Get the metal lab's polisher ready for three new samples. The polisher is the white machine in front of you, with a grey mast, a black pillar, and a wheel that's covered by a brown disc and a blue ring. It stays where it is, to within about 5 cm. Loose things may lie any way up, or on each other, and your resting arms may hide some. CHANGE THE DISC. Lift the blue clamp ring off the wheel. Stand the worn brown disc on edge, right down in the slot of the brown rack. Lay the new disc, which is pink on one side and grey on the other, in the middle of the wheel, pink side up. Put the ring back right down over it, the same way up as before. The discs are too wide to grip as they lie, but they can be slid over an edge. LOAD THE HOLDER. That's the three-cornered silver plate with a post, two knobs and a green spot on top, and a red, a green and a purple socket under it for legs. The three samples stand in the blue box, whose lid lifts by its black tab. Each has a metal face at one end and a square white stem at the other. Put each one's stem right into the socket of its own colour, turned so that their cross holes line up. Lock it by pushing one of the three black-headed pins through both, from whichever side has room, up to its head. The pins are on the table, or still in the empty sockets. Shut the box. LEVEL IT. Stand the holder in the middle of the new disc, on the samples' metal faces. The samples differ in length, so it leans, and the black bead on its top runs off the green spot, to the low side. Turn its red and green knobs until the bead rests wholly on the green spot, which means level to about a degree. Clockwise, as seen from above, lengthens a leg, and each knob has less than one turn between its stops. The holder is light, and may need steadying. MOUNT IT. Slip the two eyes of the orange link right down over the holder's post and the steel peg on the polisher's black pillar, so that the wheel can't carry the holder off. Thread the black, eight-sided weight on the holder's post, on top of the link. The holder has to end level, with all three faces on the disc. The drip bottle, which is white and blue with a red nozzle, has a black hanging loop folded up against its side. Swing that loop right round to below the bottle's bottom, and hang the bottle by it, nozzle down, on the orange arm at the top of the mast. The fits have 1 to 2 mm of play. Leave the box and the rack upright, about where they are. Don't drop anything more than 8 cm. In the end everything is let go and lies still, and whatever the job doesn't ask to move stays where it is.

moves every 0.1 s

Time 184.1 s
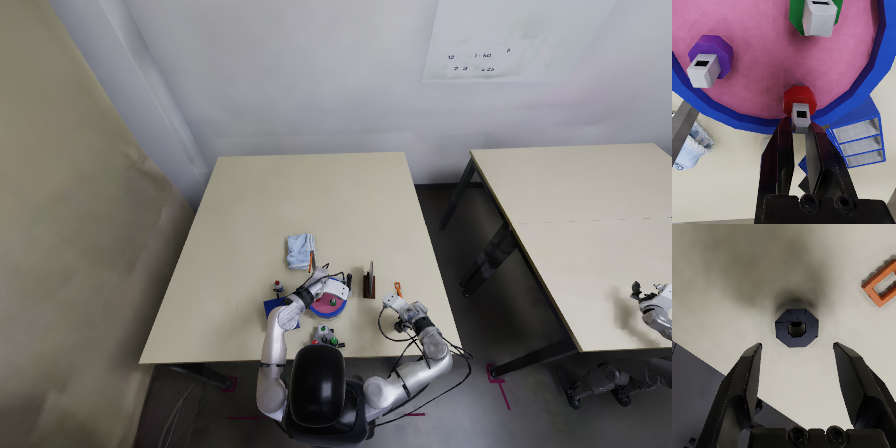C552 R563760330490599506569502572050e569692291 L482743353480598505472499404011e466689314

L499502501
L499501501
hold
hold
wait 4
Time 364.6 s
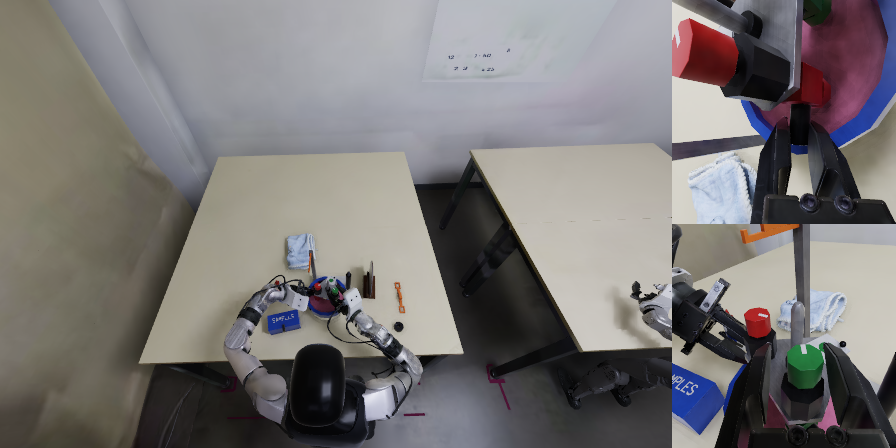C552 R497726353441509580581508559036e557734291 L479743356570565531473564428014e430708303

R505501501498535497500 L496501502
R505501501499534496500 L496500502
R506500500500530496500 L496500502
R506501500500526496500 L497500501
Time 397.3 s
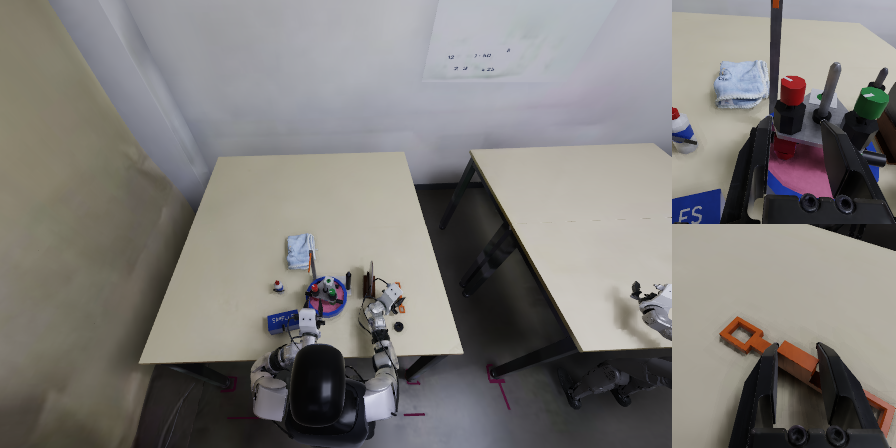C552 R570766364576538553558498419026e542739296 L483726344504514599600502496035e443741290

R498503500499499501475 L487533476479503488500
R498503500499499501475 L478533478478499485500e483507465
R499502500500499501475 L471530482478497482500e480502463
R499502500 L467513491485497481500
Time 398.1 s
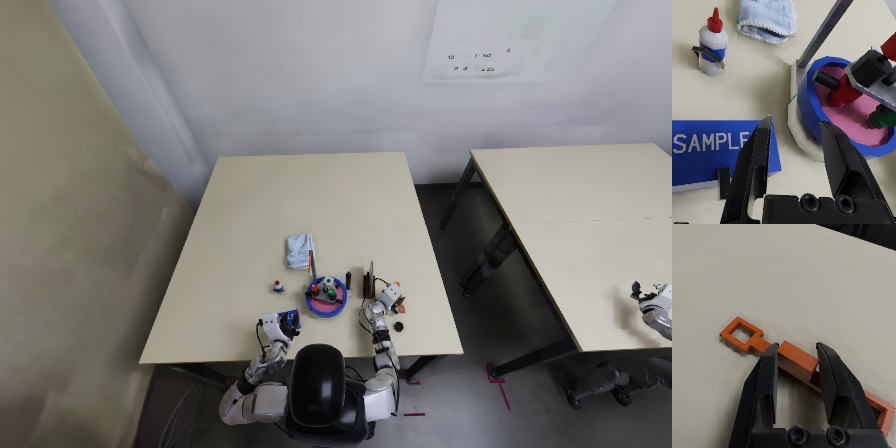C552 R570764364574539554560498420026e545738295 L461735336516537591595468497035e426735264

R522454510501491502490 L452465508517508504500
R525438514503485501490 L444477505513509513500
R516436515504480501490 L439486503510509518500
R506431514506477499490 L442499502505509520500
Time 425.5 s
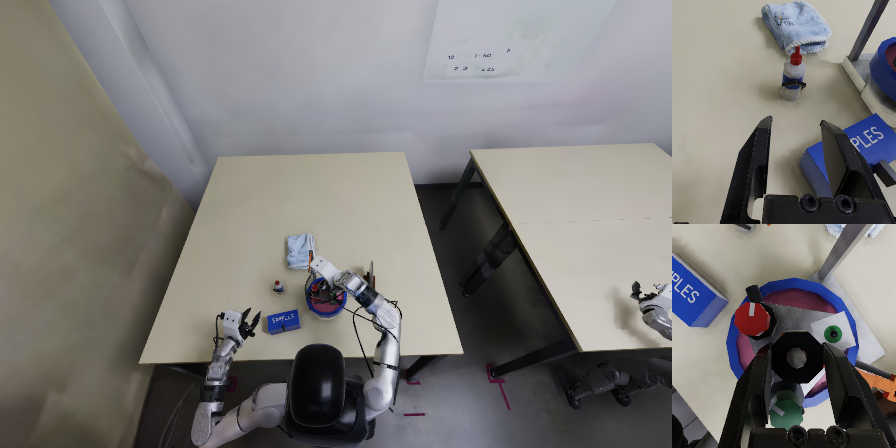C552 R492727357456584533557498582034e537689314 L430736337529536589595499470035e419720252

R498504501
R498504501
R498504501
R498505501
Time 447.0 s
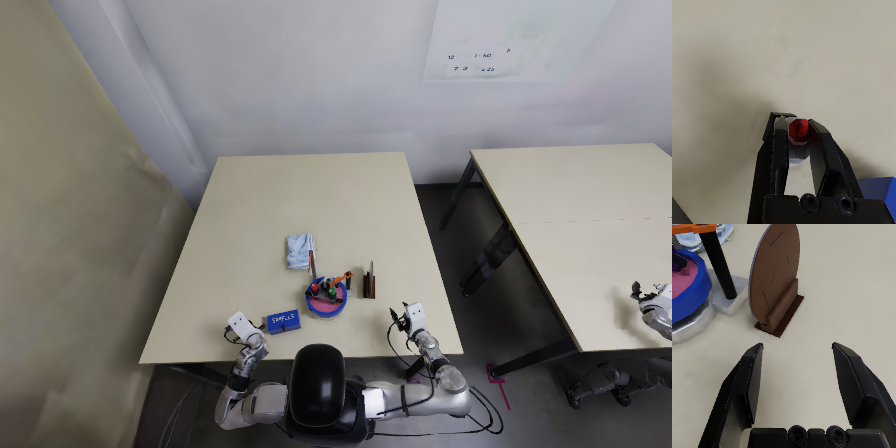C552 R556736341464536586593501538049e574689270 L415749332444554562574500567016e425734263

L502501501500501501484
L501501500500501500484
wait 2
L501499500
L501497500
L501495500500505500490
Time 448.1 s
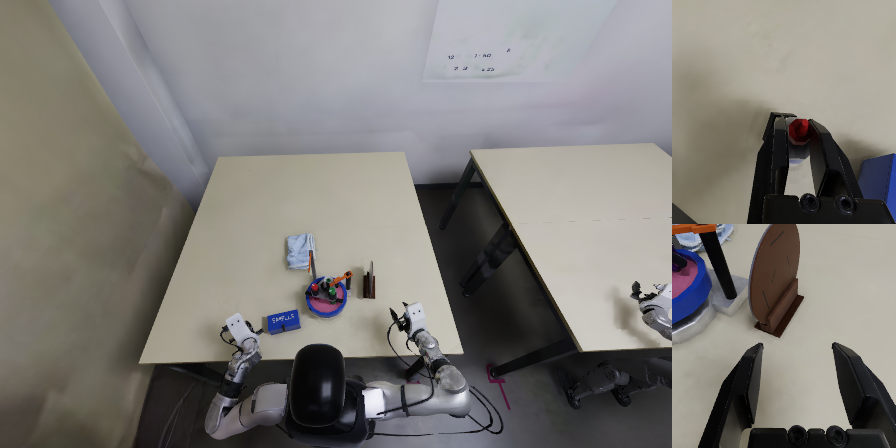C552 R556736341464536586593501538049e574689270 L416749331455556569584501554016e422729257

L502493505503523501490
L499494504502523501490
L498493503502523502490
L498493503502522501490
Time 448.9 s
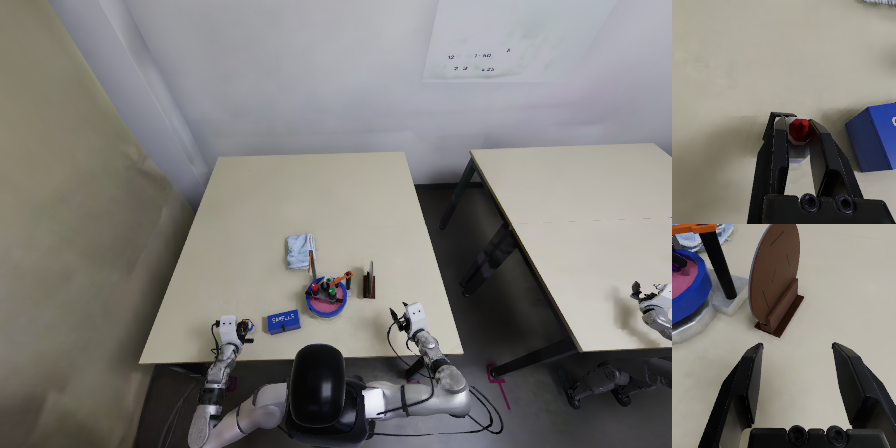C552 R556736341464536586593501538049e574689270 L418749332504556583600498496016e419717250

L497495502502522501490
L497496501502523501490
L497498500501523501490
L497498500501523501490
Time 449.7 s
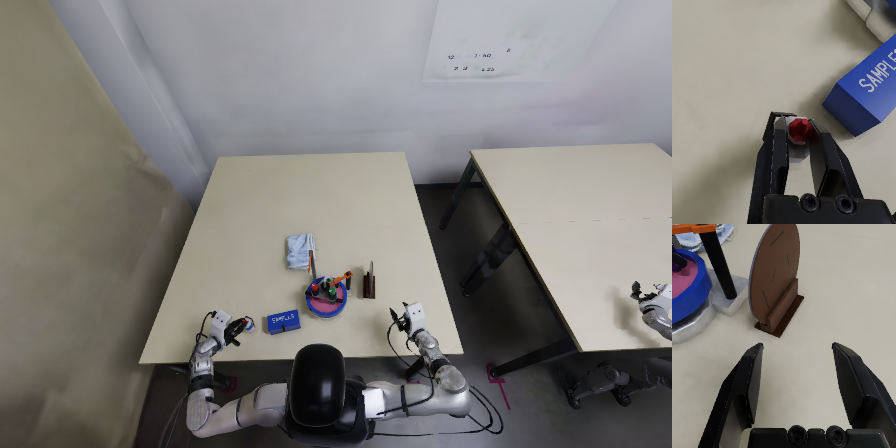C552 R556736341464536586593501538049e574689270 L419747332546554571584498447016e416715258

L496501499500505501490
L497500499
L498497501
L498497502
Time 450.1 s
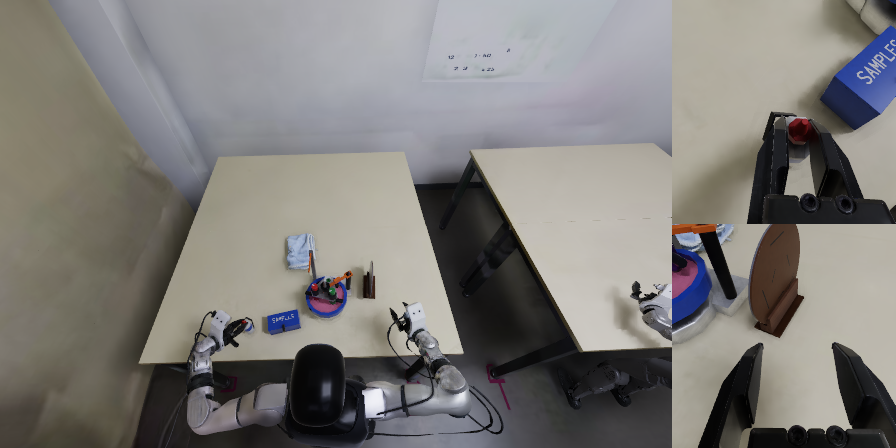C552 R556736341464536586593501538049e574689270 L419748331548554569583498444016e416715260

L498497502
L498497501
L498497501
L498496502
L498496502
L498496502
L498496502
L498496502
L498496502
L498496502
L498497501
L499498501
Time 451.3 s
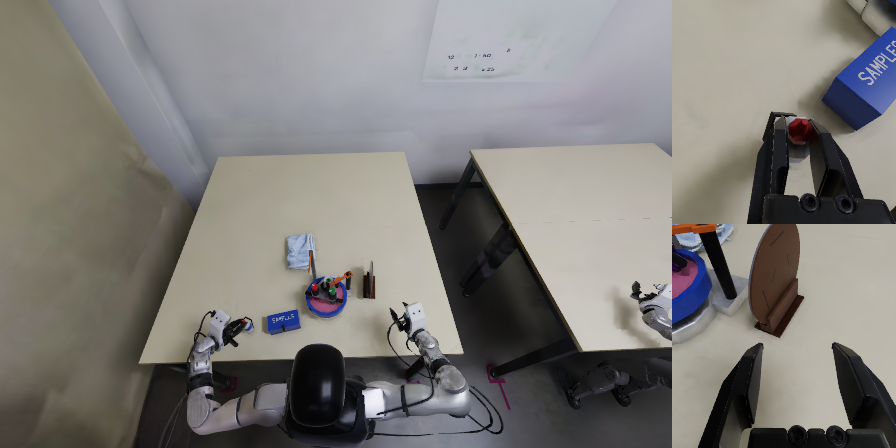C552 R556736341464536586593501538049e574689270 L418748331547554569583499444016e416715260

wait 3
L500503500
L500505500
L500507500
L500510499
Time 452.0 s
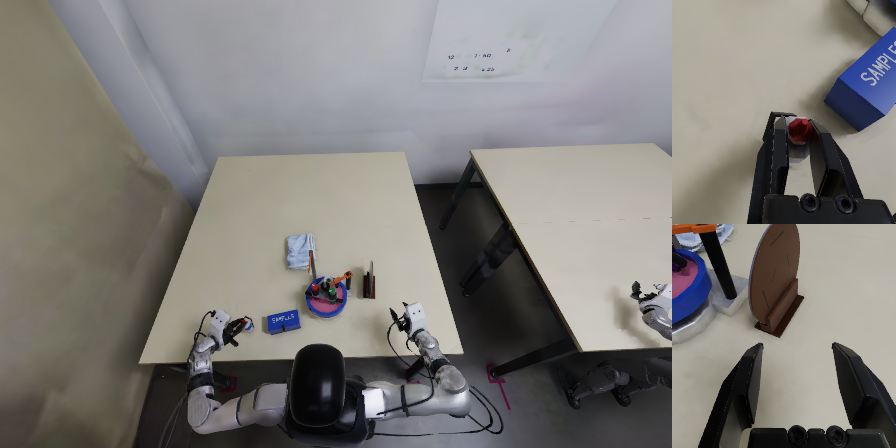C552 R556736341464536586593501538049e574689270 L418748332547554570583499444016e416716260

L501511499
L501510498
L501508498
L500508497
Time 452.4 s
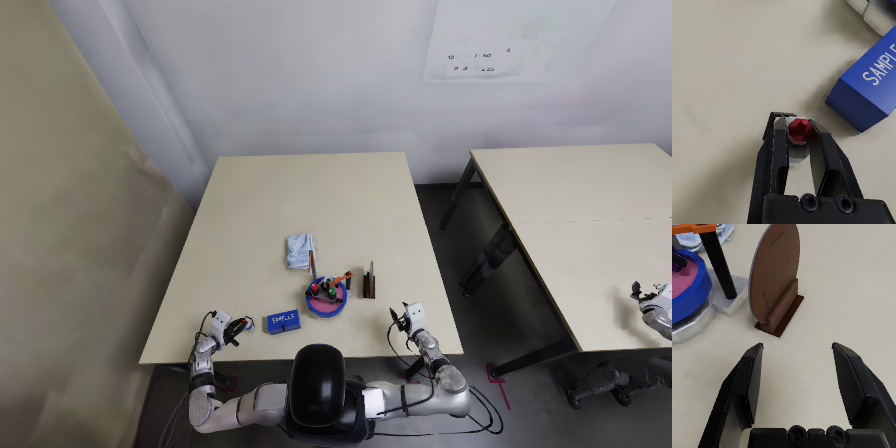C552 R556736341464536586593501538049e574689270 L418749332548552570583500444016e416717261

L500500500500500500490
hold
hold
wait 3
L500501500500500500533
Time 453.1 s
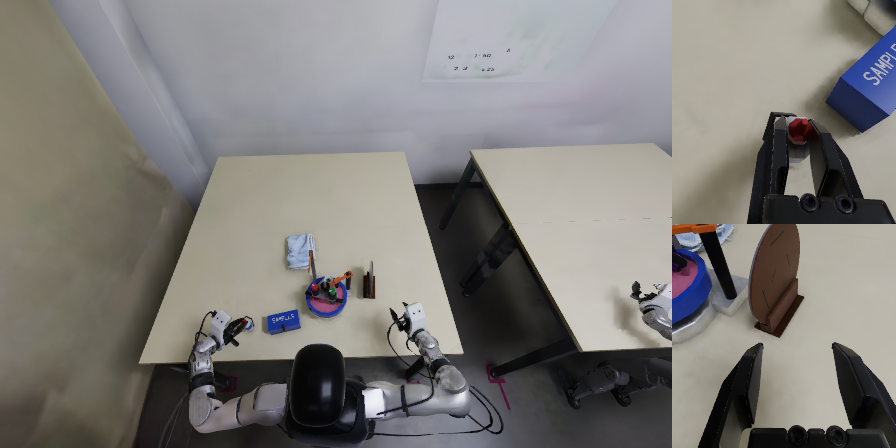C552 R556736341464536586593501538049e574689270 L418749333548553570583501444016e416717261

L501501500500500500533
L501501500500500500526
L501501500500500500507
hold
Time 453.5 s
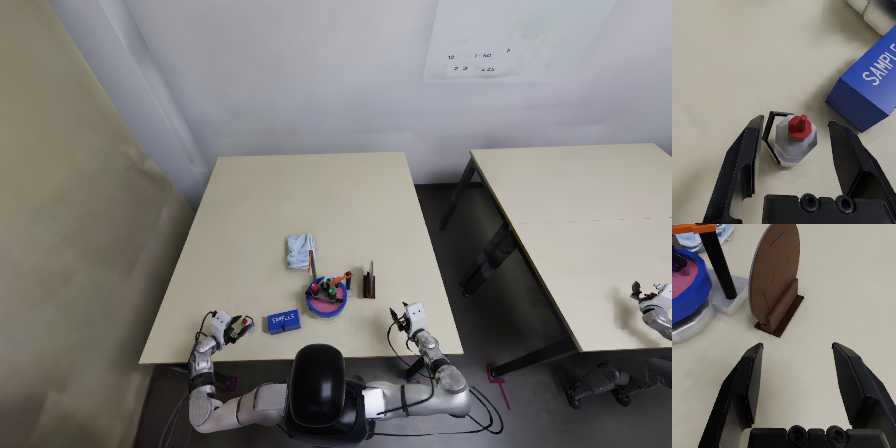C552 R556736341464536586593501538049e574689270 L418749333548553570582501443047e416717260

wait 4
L498498496
L496496494
L492487486504499500500
L490478481509498500500
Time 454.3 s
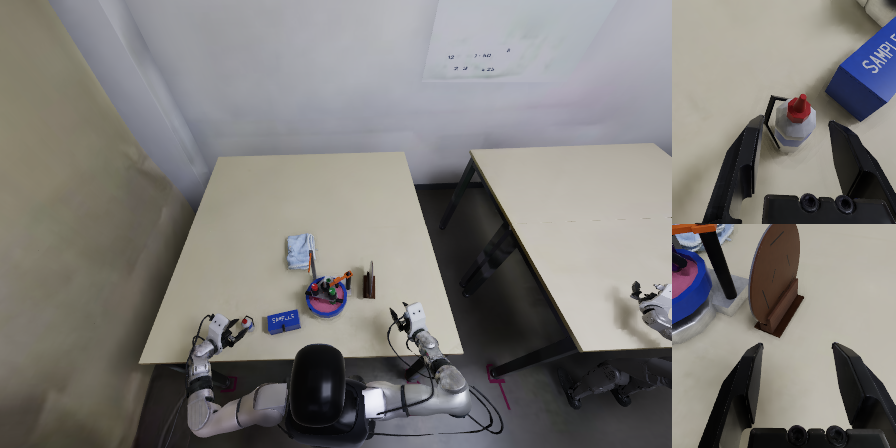C552 R556736341464536586593501538049e574689270 L416749328546553571584501445047e417717257

L492472482520493500500
L496468487530489500500
L498469491534484500500
L498472492533482500500
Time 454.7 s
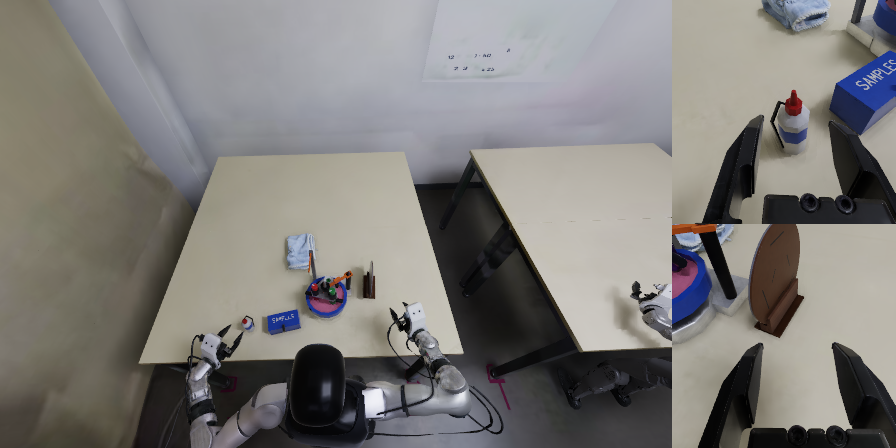C552 R556736341464536586593501538049e574689270 L414742323536532588590512458047e422720245

L497480494528479498500
L497487496524476495500
L501500500517476492500
L507511502512478490500
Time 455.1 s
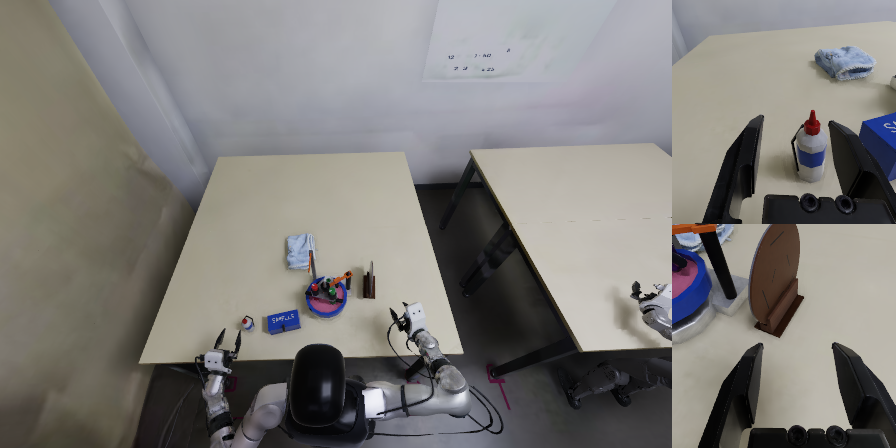C552 R556736341464536586593501538049e574689270 L412739321504500600599513496047e433731239

L512520504505482490500
L515524505501486490500
L515521506498491492500
L514518505497495494500
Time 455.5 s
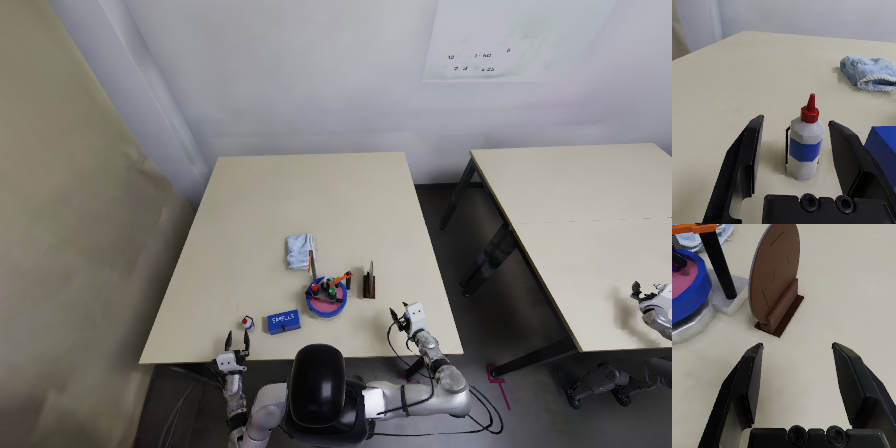C552 R556736341464536586593501538049e574689270 L415745322487497599599503513047e441737239

L511511503497499497500
L509507502
L509507502499500498500
L510508503498500497500
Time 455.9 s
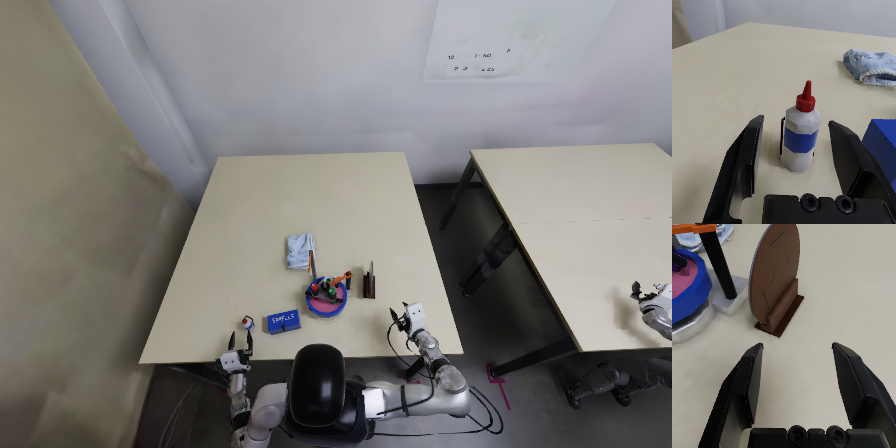C552 R556736341464536586593501538049e574689270 L416748323484500599599501516047e442738239

L509507502
L507503502
L506501501
L506500501
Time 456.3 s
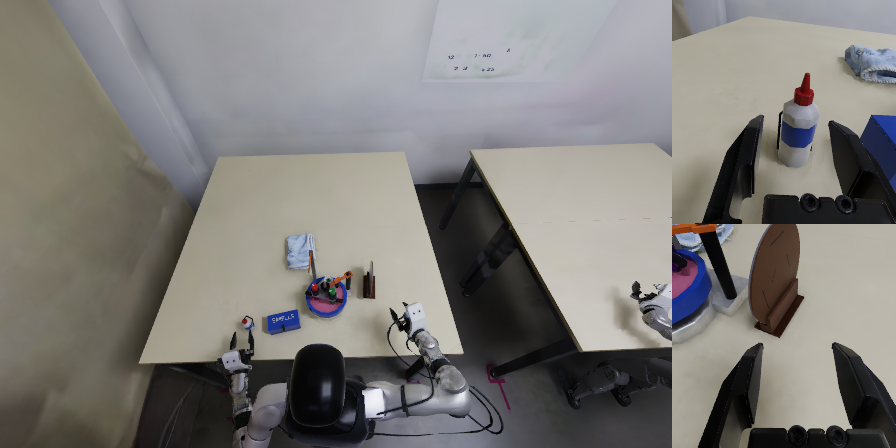C552 R556736341464536586593501538049e574689270 L417749323483502598599499517047e443739239

L506500501
L506500501
L506500501
L506500501
L506500501
L506500501
L506500501
L504500501
L503501500
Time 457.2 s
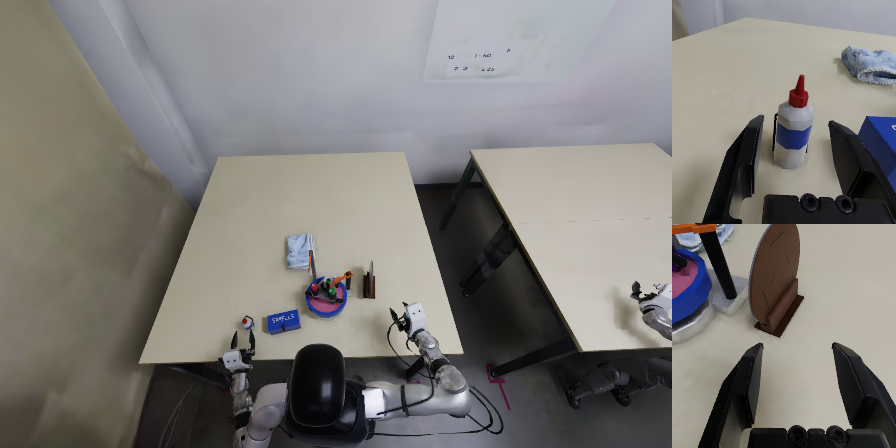C552 R556736341464536586593501538049e574689270 L418749324484502599599499516047e443739239

L502501500
L502501500
L502501500
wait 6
L500504505501497501500
L499509511501495501500
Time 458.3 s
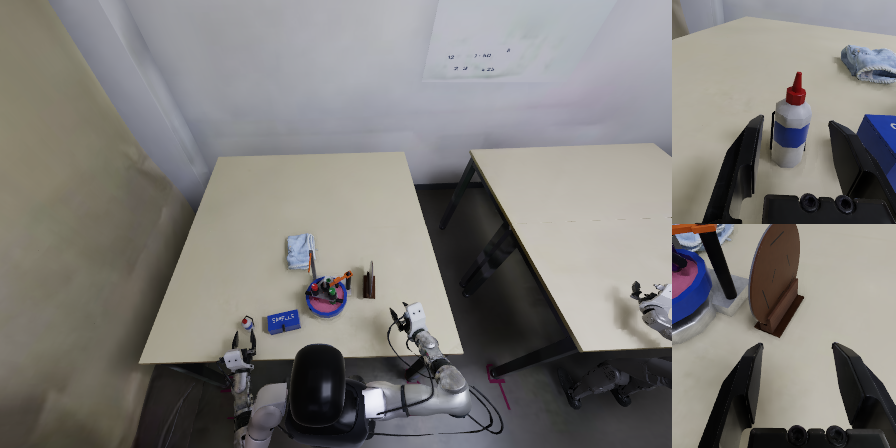C552 R556736341464536586593501538049e574689270 L419750324484502599599499516047e443739239

L498512515501496500500
L497512513
L497510511
L498507507
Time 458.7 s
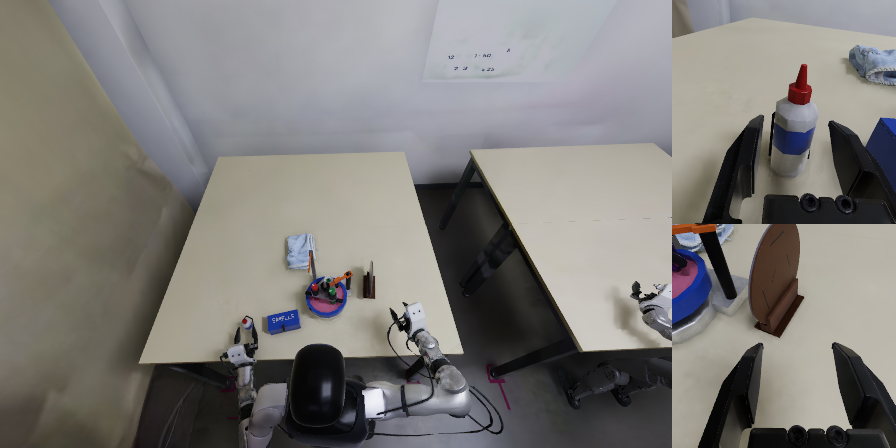C552 R556736341464536586593501538049e574689270 L418753329480501598598498520047e444743245

L499506507
L499505507
L498505508
L498505508
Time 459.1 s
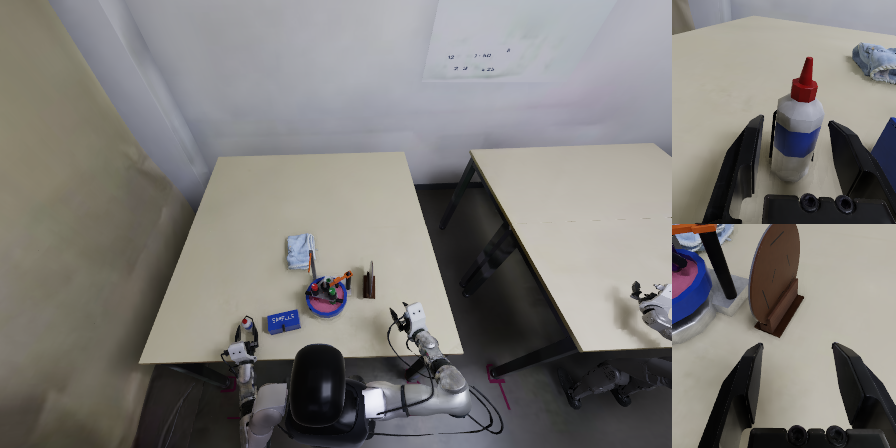C552 R556736341464536586593501538049e574689270 L417755331479501598598498521047e444744247

L499504507
L500503505
L500501503
L500500502
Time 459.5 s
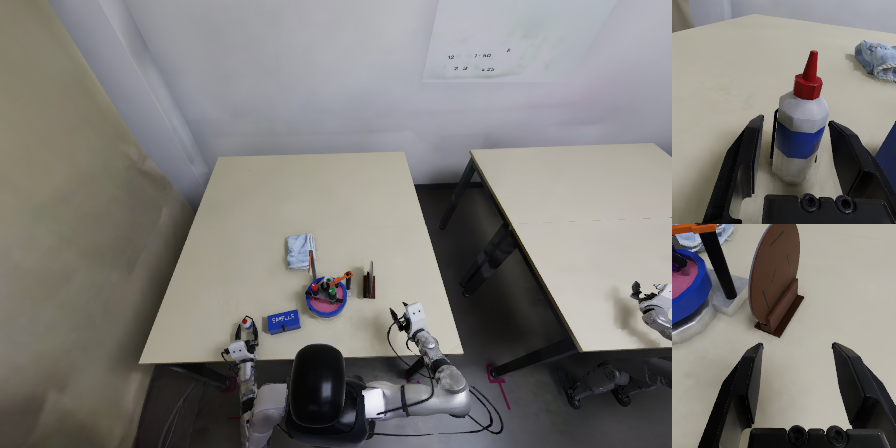C552 R556736341464536586593501538049e574689270 L417756332479502598598498521047e443744248

L501499502
L501499502
L501499502
L501499502
L500499502
L500499502
L500499502
L500498502
L501498502
L500498502
L500498502
L501498502
L501498502
L501498502
L501499502
L501499502
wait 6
L500500500500499501460
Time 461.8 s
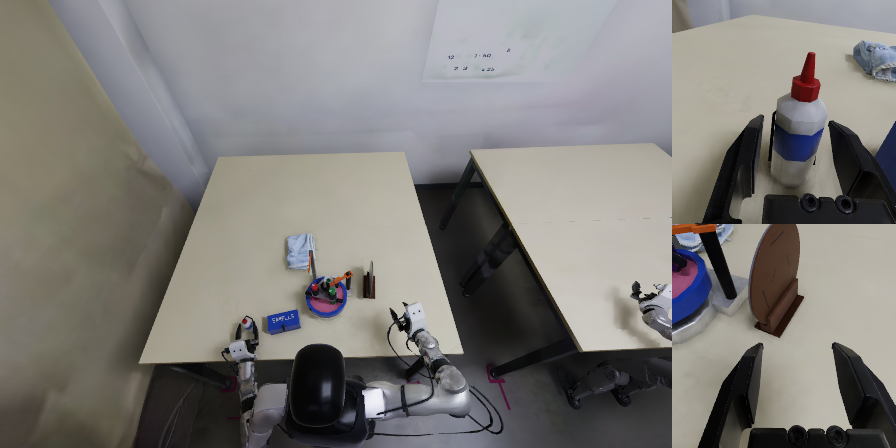C552 R556736341464536586593501538049e574689270 L417756333480501598598499520041e443744249

L500500500500499501460
L500499500500500500466
L500499500500500499469
L500499500500500499469
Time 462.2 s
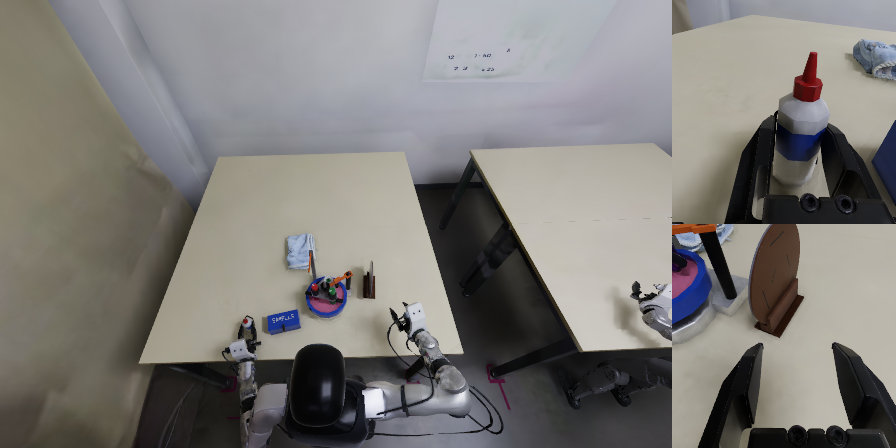C552 R556736341464536586593501538049e574689270 L417756333480502598598500520032e443744249

L500499499500500500469
L500500499
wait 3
L499499499
L499498499
L499490500
L500481500500500501490
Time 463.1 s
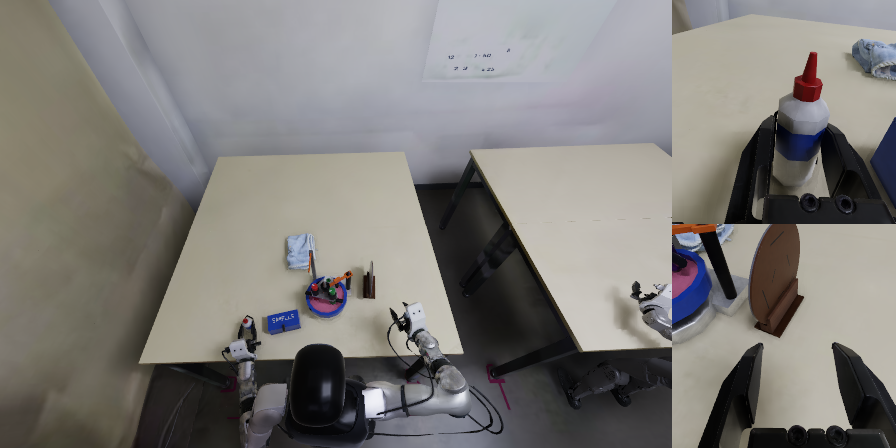C552 R556736341464536586593501538049e574689270 L418755333481502598598500519032e442744248

L499474503499502513490
L499473505498505525490
L502473508498507536490
L504474509498508539490
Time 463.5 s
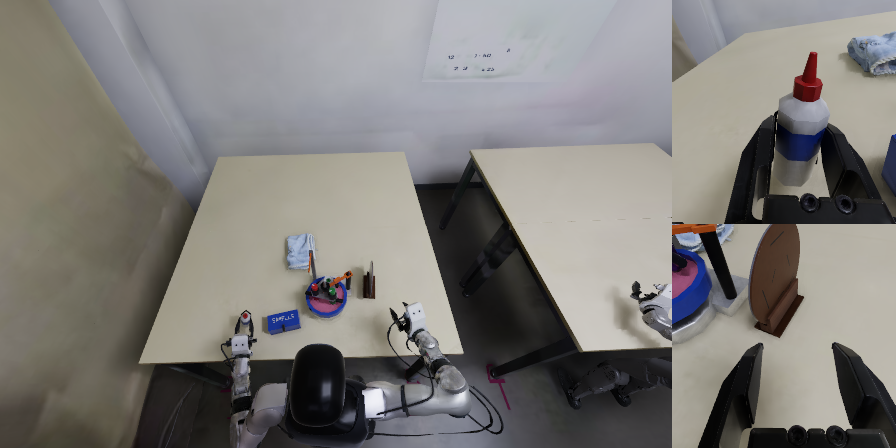C552 R556736341464536586593501538049e574689270 L418746335488500599595529512032e437740248

L508473511500509540490
L511473511501509540490
L515474512502510539490
L518473513503511539490
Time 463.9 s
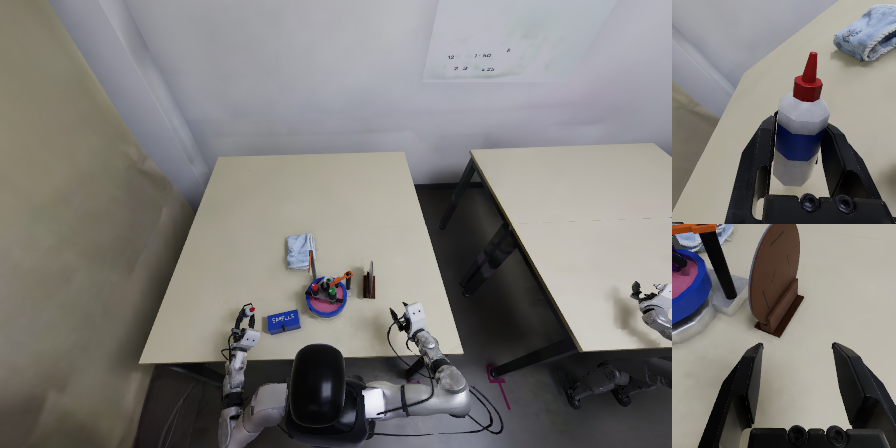C552 R556736341464536586593501538049e574689270 L422740339500499600576565501032e431736250

L522473514505512539490
L524475513506512539490
L527477513507513538490
L529479512507514538490
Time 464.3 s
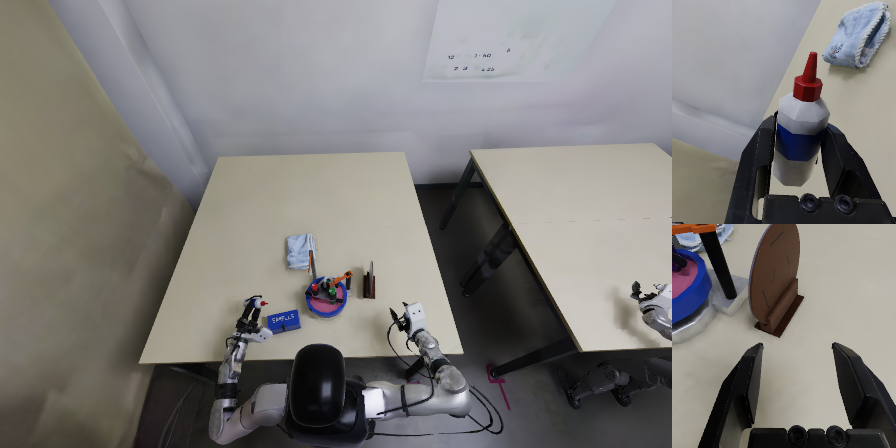C552 R556736341464536586593501538049e574689270 L432731344520499598532595494032e424731255

L531481512508514538490
L531482511508514538490
L532484510509513537490
L531485510509513537490
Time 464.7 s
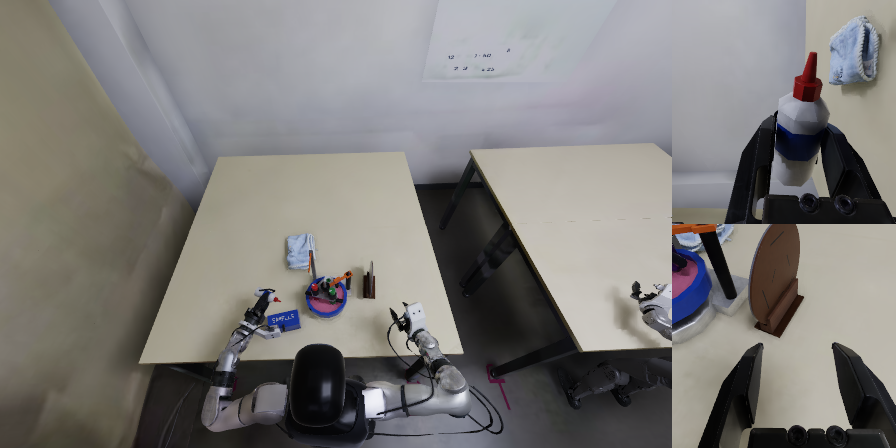C552 R556736341464536586593501538049e574689270 L444726348538505592486599501032e420726262

L530486510510512537490
L528486510511512537490
L526486510512510537490
L524485510513509537490
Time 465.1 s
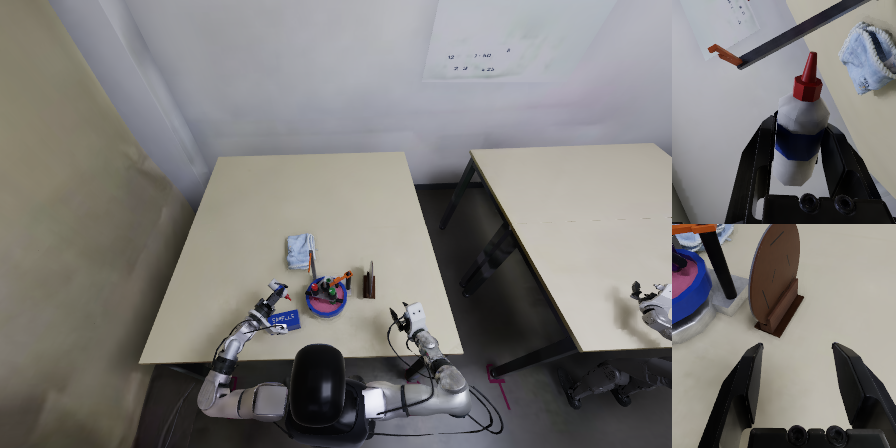C552 R556736341464536586593501538049e574689270 L455722351549514586445582518032e417719271

L521482511515507537490
L519480512516506536490
L517476513517504536490
L515473513518502536490
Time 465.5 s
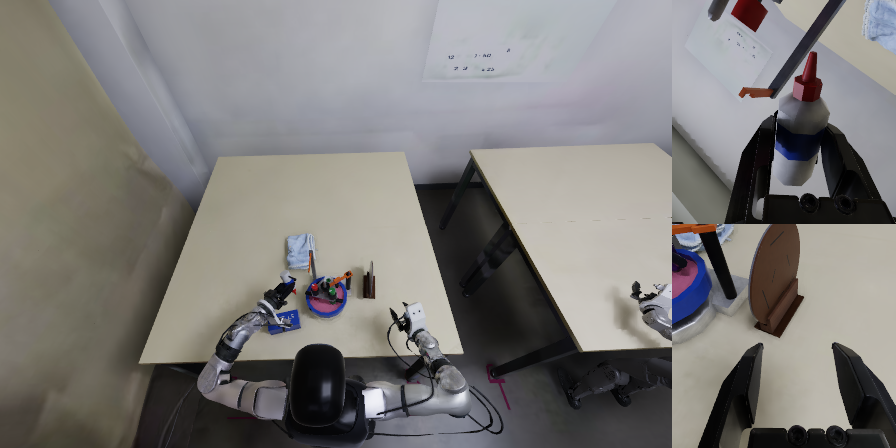C552 R556736341464536586593501538049e574689270 L463715355550520584419546537032e417713280

L511473512517500532490
L508475511516498528490
L503480509512497520490
L501483508510498513490
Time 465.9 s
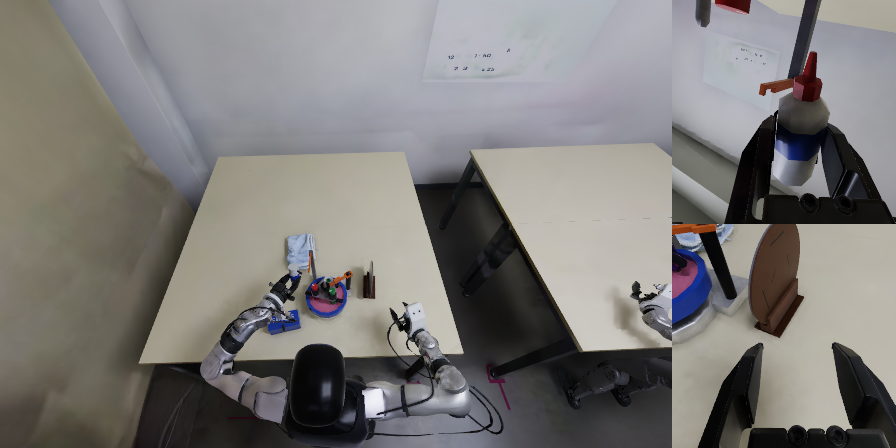C552 R556736341464536586593501538049e574689270 L467708357545522587411514543032e419708287

L499487506506498507490
L499486505506498503490
L499485504505498502490
L499484504506499502490
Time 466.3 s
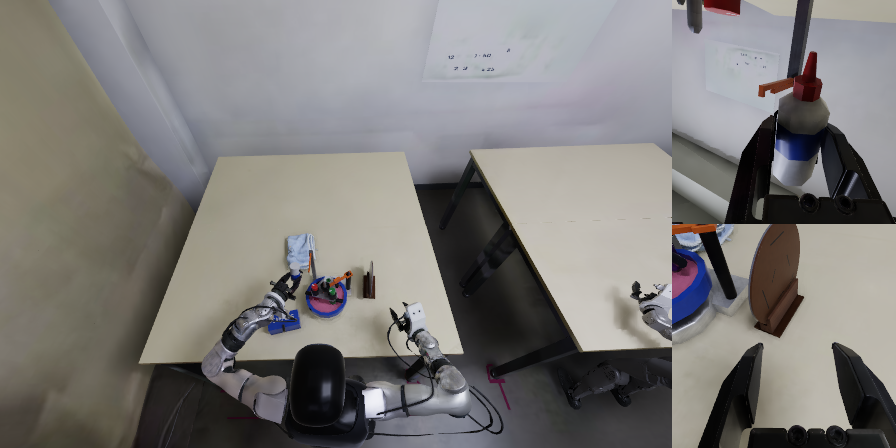C552 R556736341464536586593501538049e574689270 L468707358543523587410504543032e420707288

L499485504506499501490
L498487504505499499490
L498487503504499498490
L498487503504499498490
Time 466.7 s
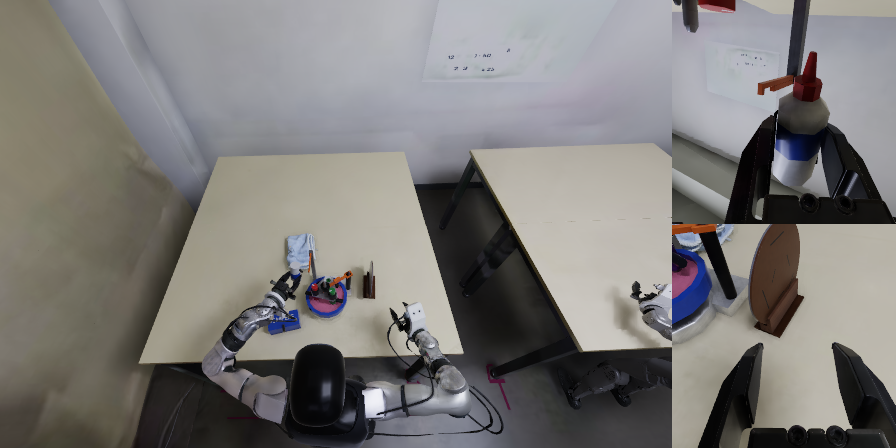C552 R556736341464536586593501538049e574689270 L468707358542523588410502543032e420707289

L498488503503498498490
L498487503504499498490
L499488503503499498490
L499487503503499497490
L498488503503499498490
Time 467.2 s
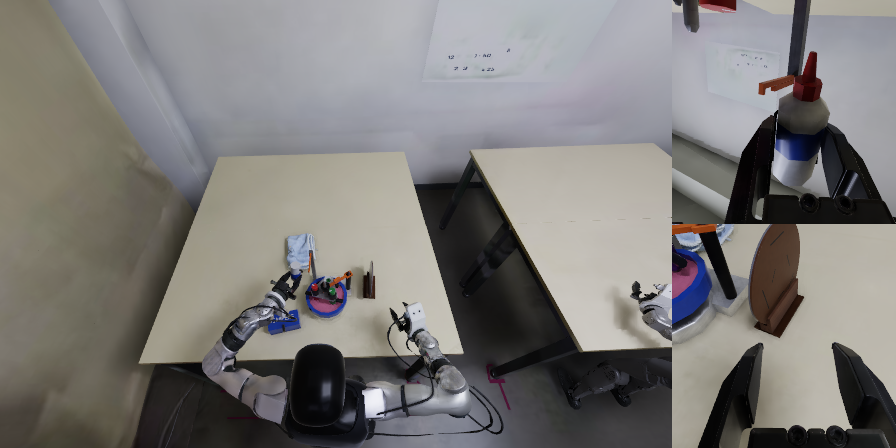C552 R556736341464536586593501538049e574689270 L468707358542523588410501543032e420707289

L498488503504499497490
L498488502504499497490
L498487503504499497490
L498486503504499498490
